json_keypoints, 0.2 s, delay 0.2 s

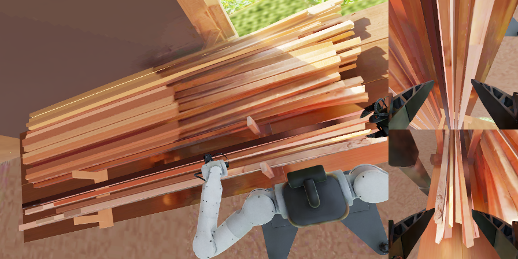R 236 -305 222, 1 56 -83, 100 0 0, 80. L 234 446 200, 19 34 -92, -98 0 -21, 80. Camera 1 5 1708, 28 29 -92, -20 -92 -35
{"right": {"points": [235.3, -371.7, 321.7, 186.2, -304.8, 221.7, 285.8, -305.2, 222.1]}, "left": {"points": [210.8, 405.0, 310.8, 185.4, 445.8, 190.1, 282.9, 445.4, 210.6]}}

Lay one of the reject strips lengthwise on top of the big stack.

{"right": {"points": [249.5, -342.8, 312.8, 211.3, -276.2, 213.0, 287.8, -276.5, 212.9]}, "left": {"points": [231.9, 404.8, 296.3, 210.3, 445.4, 179.0, 285.9, 445.6, 190.0]}}
